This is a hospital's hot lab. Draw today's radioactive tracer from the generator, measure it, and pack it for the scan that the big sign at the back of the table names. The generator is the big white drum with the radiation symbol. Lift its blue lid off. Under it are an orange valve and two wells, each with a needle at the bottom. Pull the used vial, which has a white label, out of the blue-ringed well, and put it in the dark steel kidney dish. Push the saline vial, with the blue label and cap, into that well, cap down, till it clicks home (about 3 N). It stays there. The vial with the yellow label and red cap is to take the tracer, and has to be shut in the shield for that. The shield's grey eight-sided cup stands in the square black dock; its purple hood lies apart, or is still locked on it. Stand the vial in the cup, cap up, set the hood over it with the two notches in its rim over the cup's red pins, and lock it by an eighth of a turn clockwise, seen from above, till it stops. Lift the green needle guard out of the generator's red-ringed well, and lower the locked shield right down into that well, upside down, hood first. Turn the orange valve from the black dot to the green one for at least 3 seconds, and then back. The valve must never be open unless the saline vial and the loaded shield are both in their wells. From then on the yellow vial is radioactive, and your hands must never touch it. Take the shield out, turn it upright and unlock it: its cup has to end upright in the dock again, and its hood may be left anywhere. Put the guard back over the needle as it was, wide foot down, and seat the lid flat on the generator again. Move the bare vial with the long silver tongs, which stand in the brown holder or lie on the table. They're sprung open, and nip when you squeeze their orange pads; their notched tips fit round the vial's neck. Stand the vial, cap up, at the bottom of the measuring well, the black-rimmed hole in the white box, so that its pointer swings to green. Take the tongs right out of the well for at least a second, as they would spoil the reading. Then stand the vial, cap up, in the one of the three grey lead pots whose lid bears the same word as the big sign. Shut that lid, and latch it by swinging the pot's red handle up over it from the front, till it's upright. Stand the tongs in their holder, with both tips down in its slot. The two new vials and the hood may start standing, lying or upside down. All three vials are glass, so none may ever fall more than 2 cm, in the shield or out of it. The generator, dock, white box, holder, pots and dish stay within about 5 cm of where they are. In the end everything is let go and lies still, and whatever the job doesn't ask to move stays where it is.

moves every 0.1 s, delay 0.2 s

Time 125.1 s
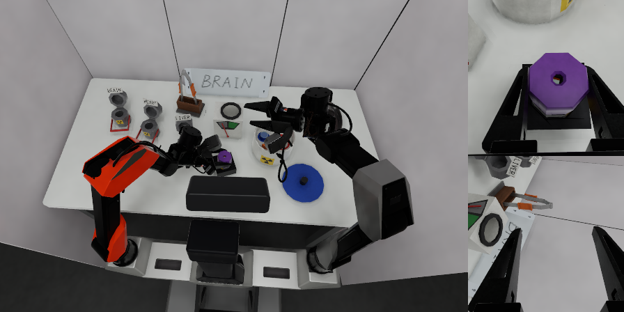C561 R516650369412532536470405511062 L500708365582551527531500405048

L500500499501471501490
L499500498501470501490
L499500498501470501490
L500500498501470501490
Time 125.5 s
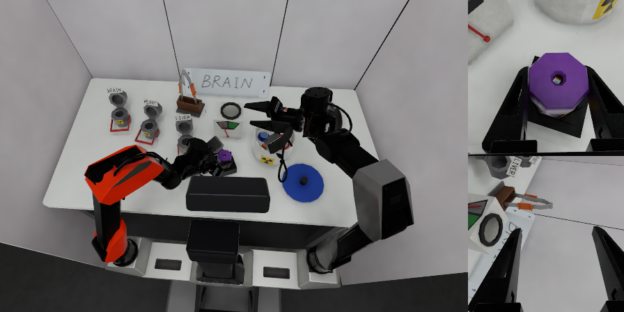C561 R516650369412532536470405511062 L499708366565551556565500424048

L500501499500470501490
L501501499500474501490
L501503499500478502490
L501503499500489502490
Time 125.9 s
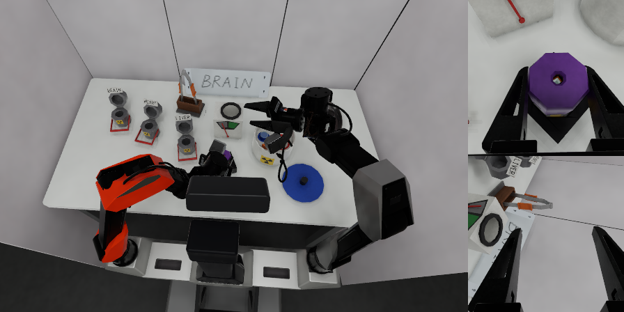C561 R516650369412532536470405511062 L498708367535550579592499460048

L502503499500498502490
L500503499
hold
hold
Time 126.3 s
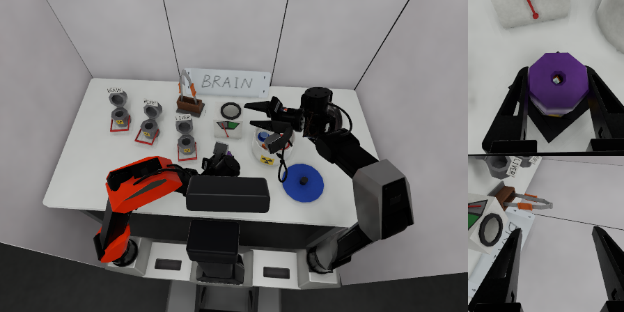C561 R516650369412532536470405511062 L498708367523551583596500474048

R517502506490510502500 L499501500500503501490
R534505512481521505500 L499500500500506501490
R544504513480525506500 L500495500499505500490
R545503509481525507500 L500489500
R528501504489515504500 L500479500501500498490
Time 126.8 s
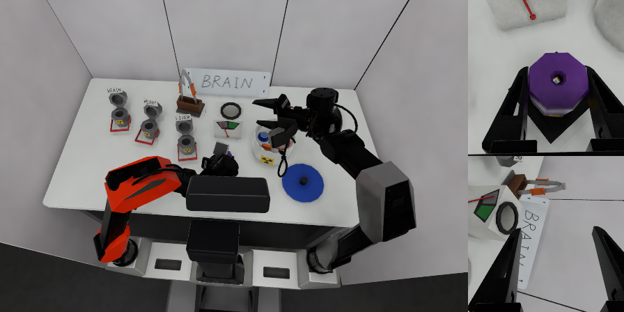C561 R524652373418536545478408533062 L498708366526551582595502469048

R511499500497505501500 L500470500502500497490
R502499499 L500467500502500497490
L500465500
L519474485500506499490
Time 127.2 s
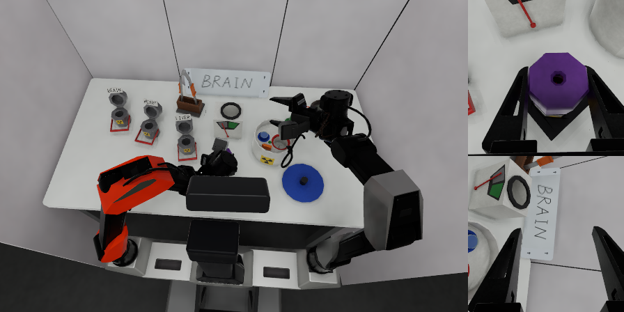C561 R533652375425538554490413548062 L498702367527551582595501469048

L538481471499512500490
L549504458499516500490
L549526454499517501490
L541549453498516504490
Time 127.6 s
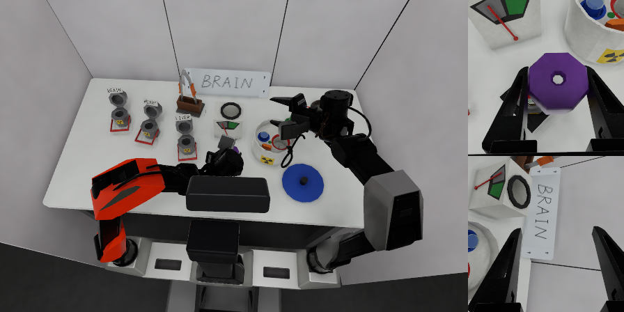C561 R533652375425538554490413548062 L507692360535549580592498460048

L534559454498515505490
L521561464498511505490
L511560474499507504490
L503544487499504504490
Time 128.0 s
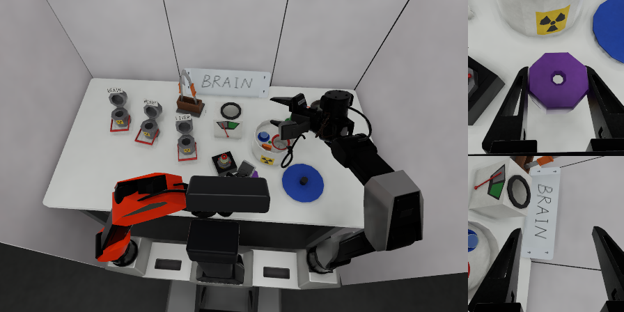C561 R533652374425538554491413548062 L522706344550550571582498443048

L499528494499502504490
L499512498
L500504499
L499502499
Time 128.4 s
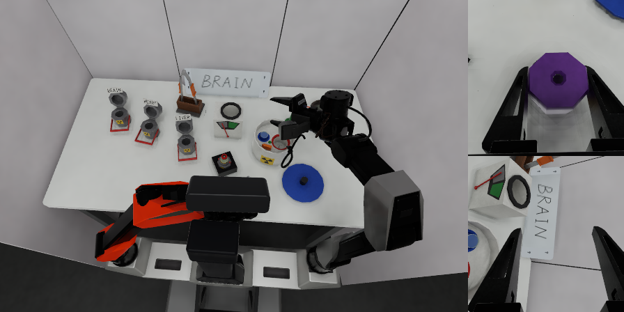C561 R533652374425538554491413548062 L524720339551552568580500440048

L499502499
L500502499
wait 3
R506511515492505502479 L500501499500500500519
R513522530483510504479 L500501499500500500519
R521536544476516506488 L500501499500500500516
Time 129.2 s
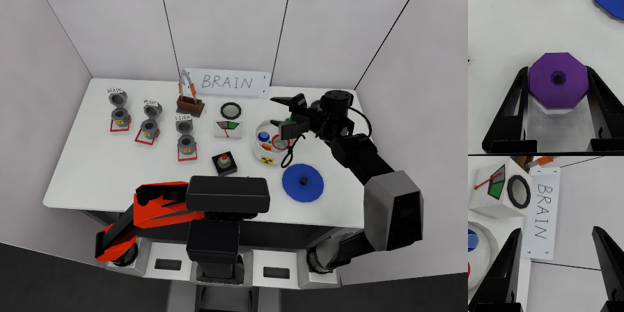C561 R534652375425539554492414550058 L524720339552552568580500439049

R526546551472519507500
R530552550471519507500
R533555548471520508500
R536557543472521508500 L491485488
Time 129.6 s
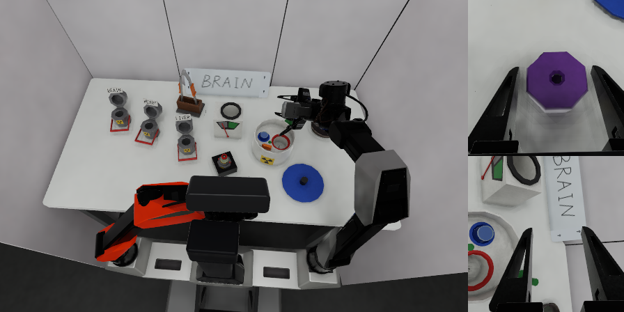C561 R542664389433549556514434574042 L524720339552552568579500439065

R537559539473521508500 L482470476
R539560534473522508500 L488471481
R540562530474522509500 L497479493501501496500
R536557523477519508500 L499492501
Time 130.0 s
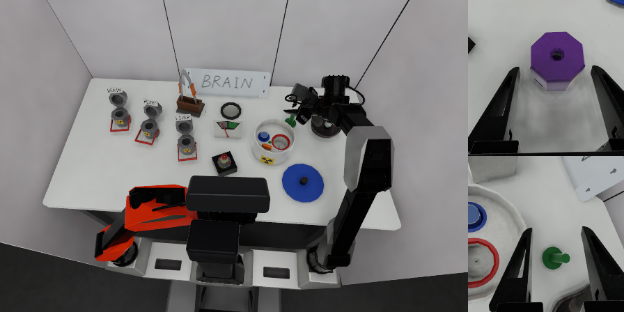C561 R555683404442561554545469584042 L520717334551554567579502439065

R533551517480517506500 L498498501
R519531510489509503500
R507514505496502501500
R501503502
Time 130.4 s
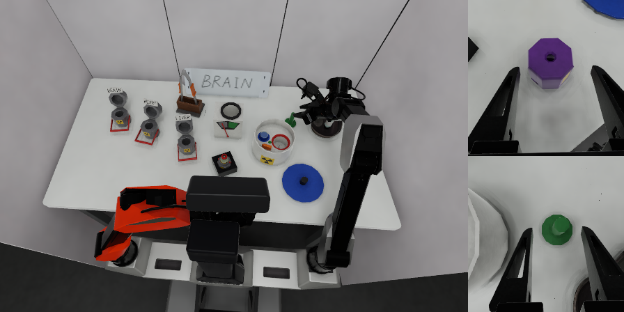C561 R568702412448570549567498574042 L520713332553552567579500438065

hold
hold
hold
R492512506
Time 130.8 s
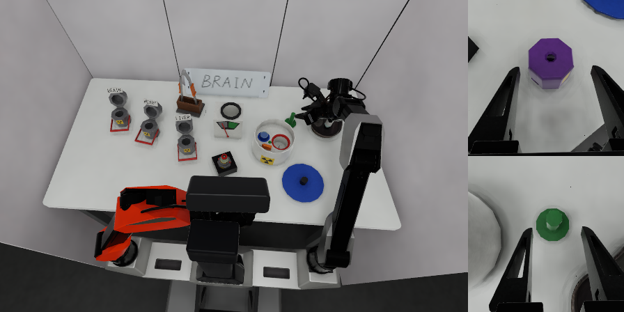C561 R570704412448571548568500573042 L520713332553552567579500438065

R484524512
R482529511
R485530507
R493518504
R498509501
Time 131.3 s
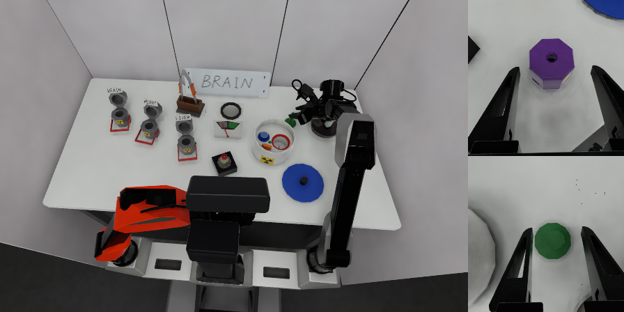C561 R565709417448570549568499574042 L520713332553552567579500438065

R500504500
hold
hold
R500501500500499500460
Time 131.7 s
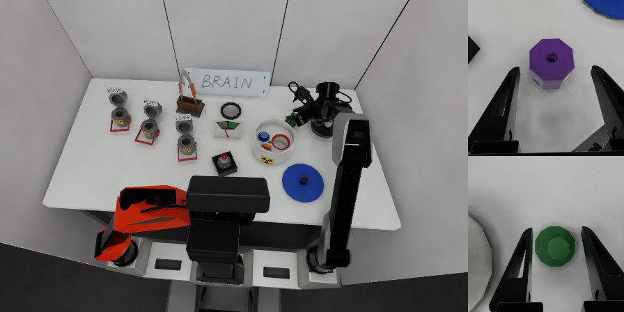C561 R564713417448570548567500574042 L520713333553552567579500438065

R500500500500499500460
R500500500500500500473
R500500500500500500484
R500500499500500500484
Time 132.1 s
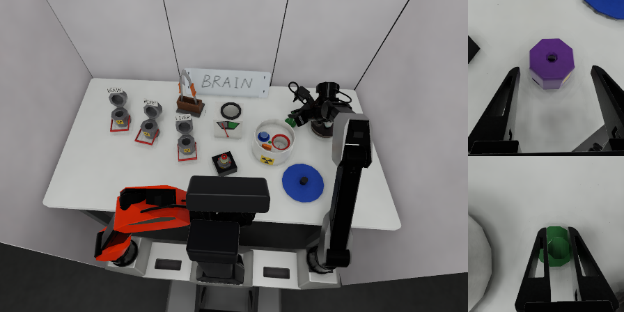C561 R564713417448571548567500574017 L520713333553552567579500438065

R500500500500500500484
R500488500
R500477500
R498456499504498500490
R495439499508497501490
R491430491510495501490
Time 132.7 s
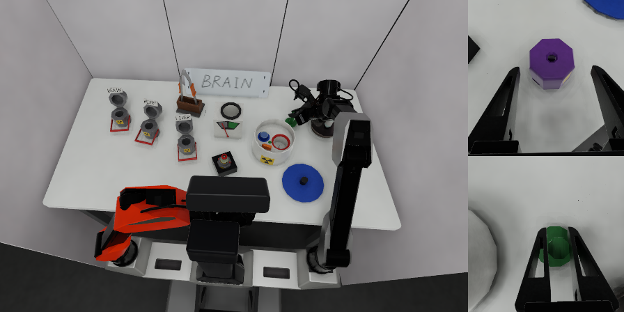C561 R564709416448571546567501574017 L520713333553552568579500438065

R489429484510493500490
R481446465504488500490
R475461452500484499490
R472481442495482498490
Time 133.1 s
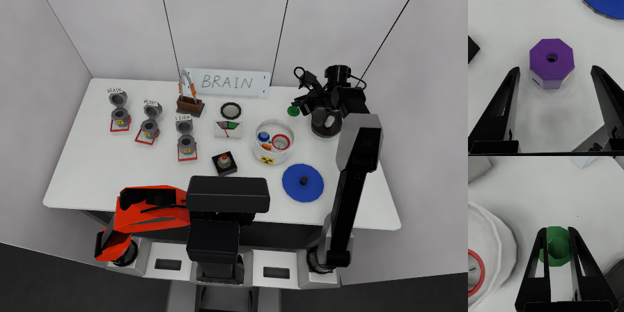C561 R561687412443567548561494579017 L520713333553552568579500438065

R472492439493481499490
R479514449495485500490
R486532461498489500490
R493532475499494500490
